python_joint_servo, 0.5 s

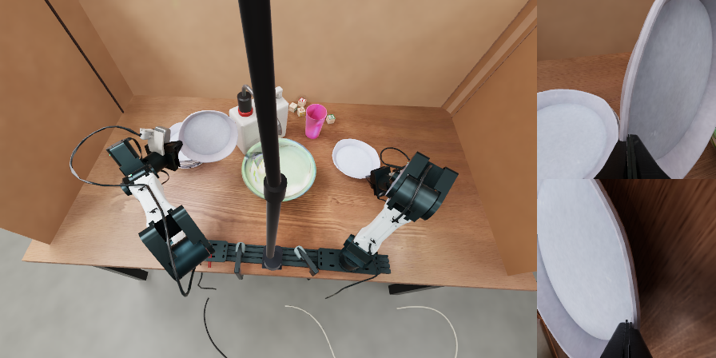R joints -35 102 42 -5 -39 38, 332 -362 32, 62 31 -72, -65 -30 -69, 3. L joints 43 59 37 -15 60 28, 288 328 228, 89 -35 -30, -33 -94 10, 4. Camera -187 6 878, 49 3 -87, 7 -100 1
right.servo_j([-0.608, 1.789, 0.732, -0.093, -0.684, 0.662])
right.gripper.move(0.003)
left.servo_j([0.749, 1.022, 0.637, -0.260, 1.048, 0.485])
left.gripper.move(0.004)

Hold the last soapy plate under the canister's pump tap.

right.servo_j([-0.600, 1.795, 0.743, -0.109, -0.669, 0.660])
right.gripper.move(0.000)
left.servo_j([0.782, 1.418, 0.977, -0.601, 0.832, -0.136])
left.gripper.move(0.000)
